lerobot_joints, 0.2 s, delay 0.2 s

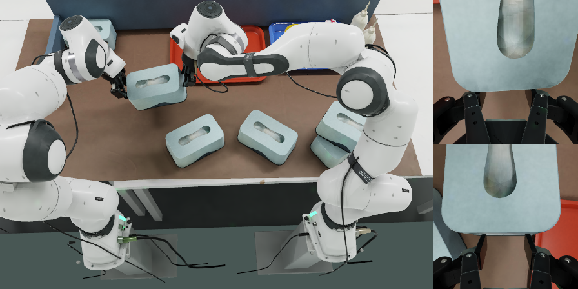R joints -9 28 63 -102 -22 130 -34, 453 107 174, 4 28 -96, 99 9 7, 50. L joints -14 -18 3 -143 -15 128 88, 437 325 133, 1 -21 -98, -100 -8 1, 56. Camera -292 11 1175, 43 -1 -90, -2 -100 0
{"right_j1.pos": -9.3, "right_j2.pos": 28.5, "right_j3.pos": 62.8, "right_j4.pos": -102.0, "right_j5.pos": -22.3, "right_j6.pos": 129.6, "right_j7.pos": -34.4, "right_grip.pos": 57, "left_j1.pos": -14.1, "left_j2.pos": -17.8, "left_j3.pos": 3.1, "left_j4.pos": -143.3, "left_j5.pos": -15.5, "left_j6.pos": 128.2, "left_j7.pos": 88.0, "left_grip.pos": 64}

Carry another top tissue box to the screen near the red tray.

{"right_j1.pos": 1.6, "right_j2.pos": 36.7, "right_j3.pos": 57.3, "right_j4.pos": -95.0, "right_j5.pos": -25.2, "right_j6.pos": 131.8, "right_j7.pos": -27.7, "right_grip.pos": 57, "left_j1.pos": -15.4, "left_j2.pos": -15.3, "left_j3.pos": 5.5, "left_j4.pos": -141.7, "left_j5.pos": -18.9, "left_j6.pos": 127.8, "left_j7.pos": 96.3, "left_grip.pos": 64}
